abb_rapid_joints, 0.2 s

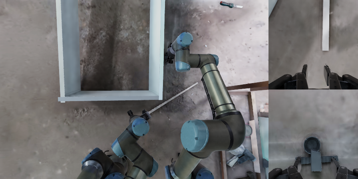R joints 90 -44 71 -119 -90 -84, 758 -118 14, 1 0 -100, -100 9 -1, 63. L joints 46 -103 139 -124 -89 -163, 319 139 77, -2 5 -100, -86 -50 0, 37. Camera 444 188 993, 8 -6 -100, 0 -100 6
T_ROB_R: MoveAbsJ [89.7,-43.7,71.1,-118.6,-89.9,-84.2], vmax, fine, tool0;
T_ROB_R: g_MoveTo 63.3;
T_ROB_L: MoveAbsJ [46.5,-102.6,139.2,-124.1,-89.0,-163.2], vmax, fine, tool0;
T_ROB_L: g_MoveTo 36.6;

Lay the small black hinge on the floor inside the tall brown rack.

T_ROB_R: g_MoveTo 63.6;
T_ROB_L: MoveAbsJ [57.0,-110.3,139.2,-117.1,-88.9,-152.7], vmax, fine, tool0;
T_ROB_L: g_MoveTo 36.3;
